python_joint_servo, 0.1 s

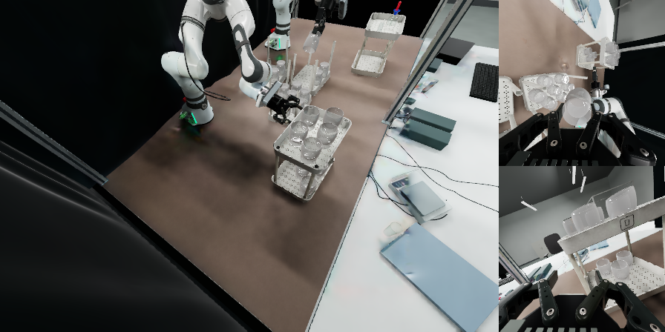R joints -82 -48 104 -142 -154 143 -126, 602 -437 206, 98 -11 -17, -16 -92 -37, 81. L joints 4 16 -52 -109 -49 150 -9, 473 -36 384, 3 -80 -61, 4 -60 80, 60. Camera 854 -1148 861, -37 44 -82, 83 56 -7
right.servo_j([-1.432, -0.846, 1.815, -2.482, -2.681, 2.490, -2.201])
right.gripper.move(0.081)
left.servo_j([0.073, 0.279, -0.912, -1.909, -0.851, 2.615, -0.153])
left.gripper.move(0.060)

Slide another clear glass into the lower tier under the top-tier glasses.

right.servo_j([-1.326, -0.736, 1.715, -2.420, -2.677, 2.603, -2.166])
left.servo_j([0.156, 0.499, -0.973, -1.768, -1.003, 2.616, 0.130])
left.gripper.move(0.019)
